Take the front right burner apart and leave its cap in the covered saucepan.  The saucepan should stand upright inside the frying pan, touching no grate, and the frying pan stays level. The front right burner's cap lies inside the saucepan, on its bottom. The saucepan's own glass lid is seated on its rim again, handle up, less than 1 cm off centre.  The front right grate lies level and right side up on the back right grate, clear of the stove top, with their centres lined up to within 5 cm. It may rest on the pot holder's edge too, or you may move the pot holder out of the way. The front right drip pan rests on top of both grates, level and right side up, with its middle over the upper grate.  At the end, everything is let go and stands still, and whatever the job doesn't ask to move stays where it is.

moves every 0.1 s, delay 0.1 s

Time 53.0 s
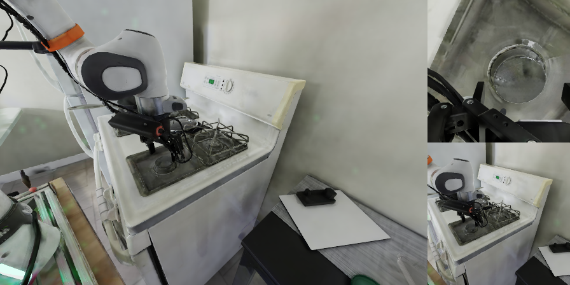C532 R462583353500600501408500538089e404437291

R501512500
R501513500
R501513500
R500514500
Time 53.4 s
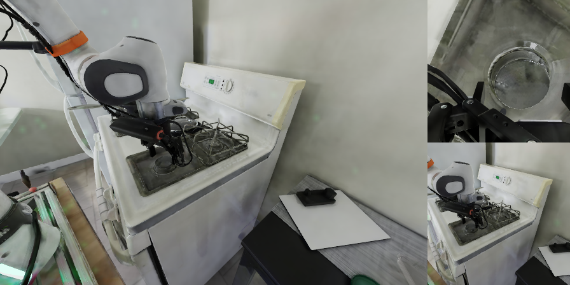C532 R462586353501600501408500538089e406437294

R500511500
R500508500
R500506500
R500504501499500500460
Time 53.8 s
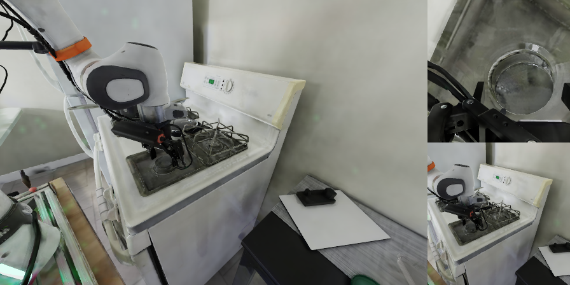C532 R462588352501600500408500538089e408438296

R500503501499500500460
R500502501499500500460
R500502501499500500460
R501502501500500500460
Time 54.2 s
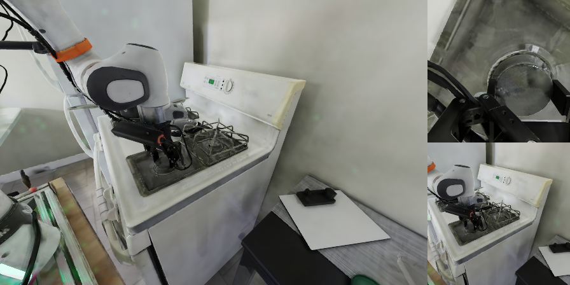C532 R462589352500600500408500538065e408438296

R501502501499500500460
R500502501499500500460
R500502501
R500502501
R500502501
R500502501
R500502501
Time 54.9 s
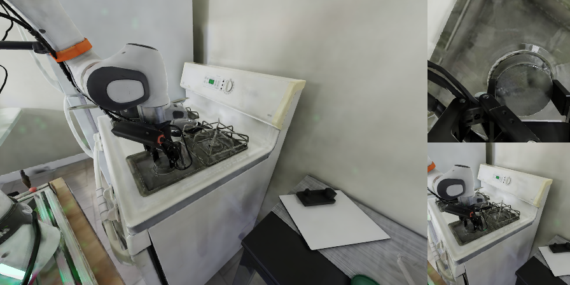C532 R462589352501600500408500538065e408438296

R500502501
R500502501
R500502501
hold
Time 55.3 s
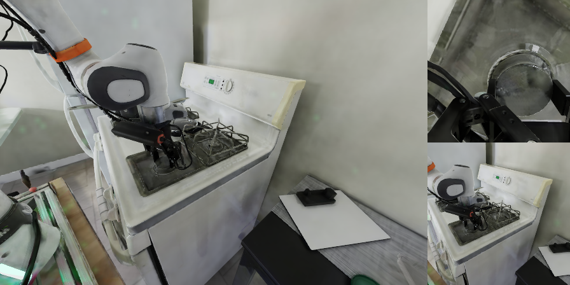C532 R462589353501600500408501538065e408438296

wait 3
R500492499
R500482499
R497465502
R495448505
R485439519501503500490
R475436530502505500490
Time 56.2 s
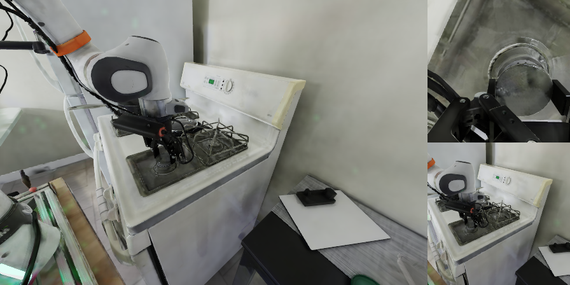C532 R463583355500600498408501539065e406437294

R469444534502505500490
R467453534502505500490
R468461533502506501490
R477473521501505502490
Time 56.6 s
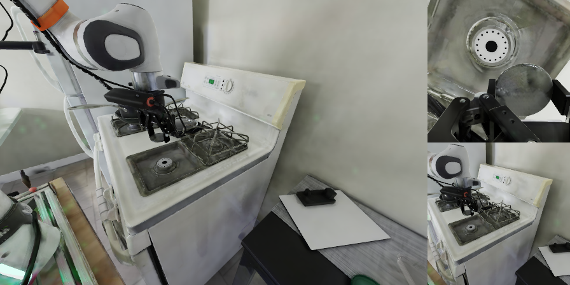C532 R456570366502600498410503543065e398436287

R478474521501505502490
R477473523501505503490
R473469529501505503490
R478474522501504503490
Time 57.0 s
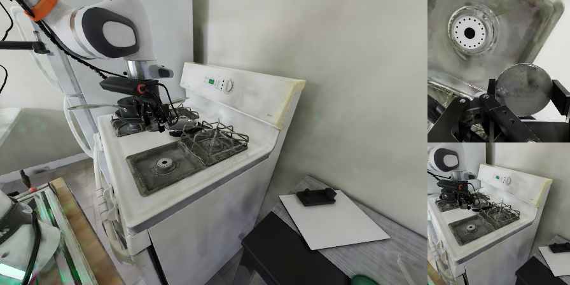C532 R450564374502600498412503547065e397436287

R477474524501504503490
R476474525501505503490
R473471530501505503490
R478476523501504503490
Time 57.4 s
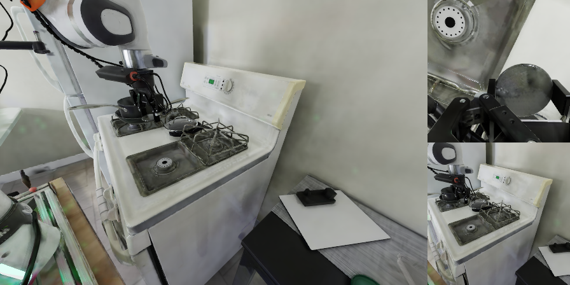C532 R445558382503600499414503551065e396437288

R477478525500504503490
R476479527500505503490
R473477533500505503490
R478481525500504503490
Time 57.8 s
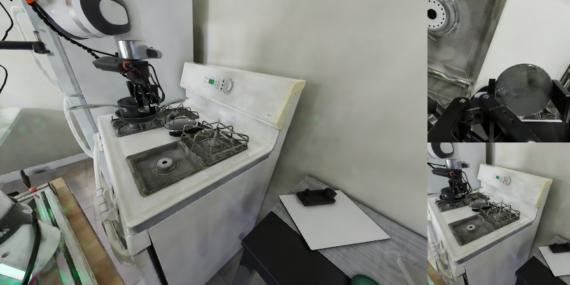C532 R439553390503600500416503554065e396437290

R476483527500504504490
R475485529500505504490
R472485534500505504490
R477487526499504504490
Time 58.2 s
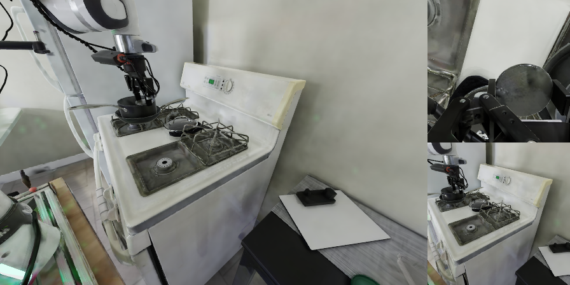C532 R434550398503600500418503557065e397437293

R476489527499504503490
R475490530499504503490
R472490535499505503490
R479491526499503502490
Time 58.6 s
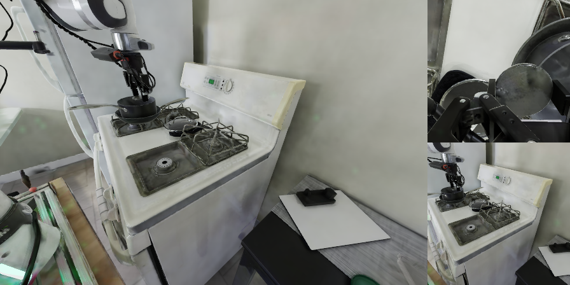C532 R426548409502600501421501562065e399438300

R480492527499503502490
R480493529498504501490
R478492533498504501490
R476502533498504501490
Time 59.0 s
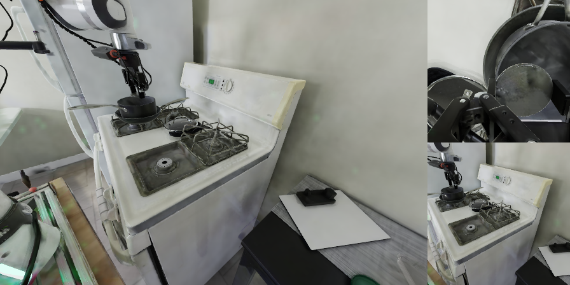C532 R420548418501600501424500565065e401439306

R478512532498503501490
R485525521498502501490
R492534513
R498538508
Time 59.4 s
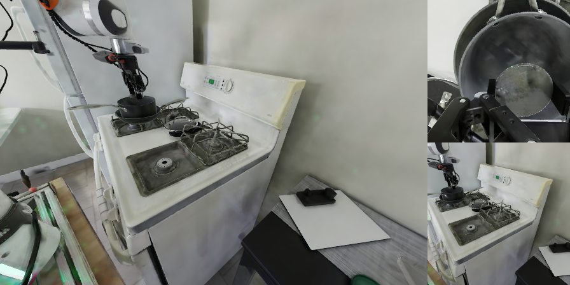C532 R413553426500600499426501568065e404442315

R501536505
R501525502
R501520500
R501515498
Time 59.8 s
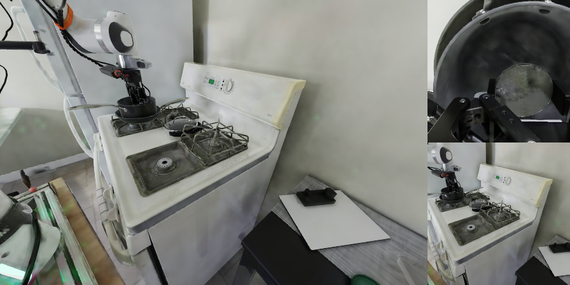C532 R413565428499600498427501568065e407445322

R502509497
R502508497
R502507497
R502506497
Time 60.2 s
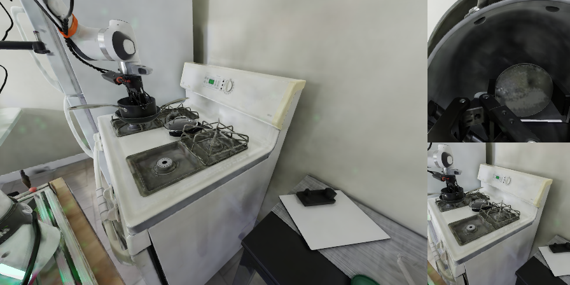C532 R413571429499600498427500568065e408447325

R502503497
R503503496
R503502496
R503503496
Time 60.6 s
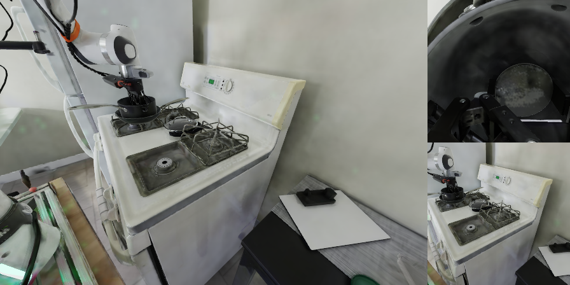C532 R412574429499600498427500568065e409448327

R503504497
R503502497
R503499497
R502498496
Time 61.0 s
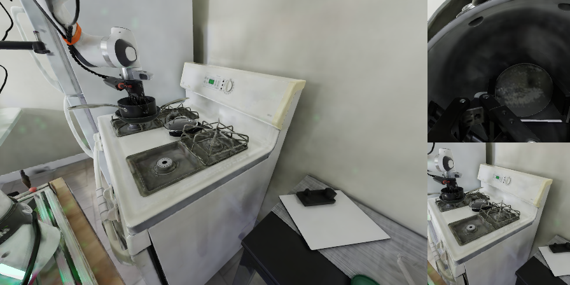C532 R413576429499600498427500568065e409448328

R502498496501500498514
R502498496501500498511
R502498496501500499511
R503498496
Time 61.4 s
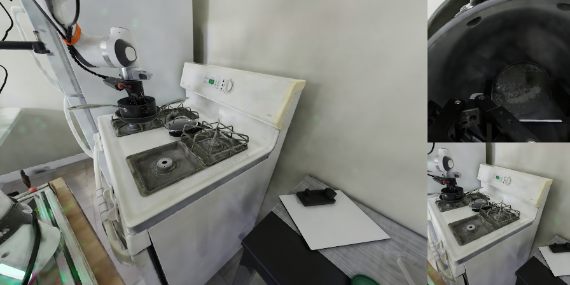C532 R412576429499600498427501568072e409449328

R503497497
R503496497
R502496497
R502496496
R502496496
R502496496
R502496496
R502496496
R502496496
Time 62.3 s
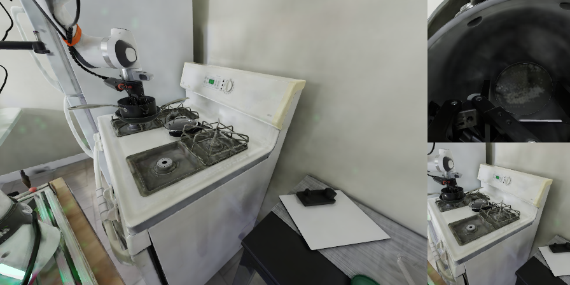C532 R413577429499600498427501568076e409449328

R501495495
R501495495
R501495495
R500495496
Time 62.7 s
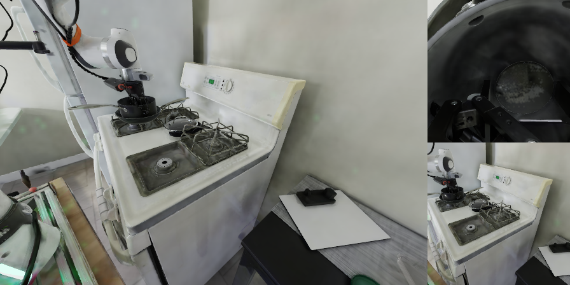C532 R413577429500600499427501568076e409449328

R500495496
R500496497
R499496497
R499497497
